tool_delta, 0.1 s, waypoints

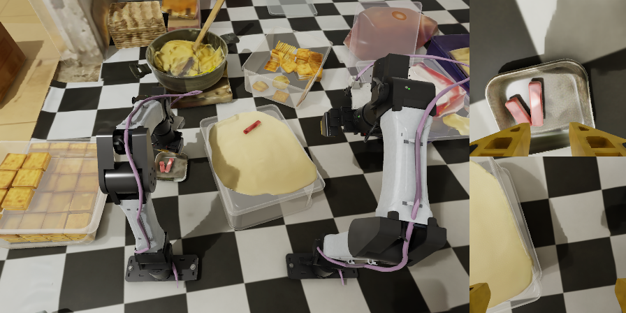R 302 535 452, -1 89 46, 100 -1 3, 94. L -202 757 534, 4 99 12, 98 -1 -21, 28. Camera 842, 1 83 56, 100 -2 0

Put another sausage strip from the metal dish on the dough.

R500500500500500500501 L505490486500509501501
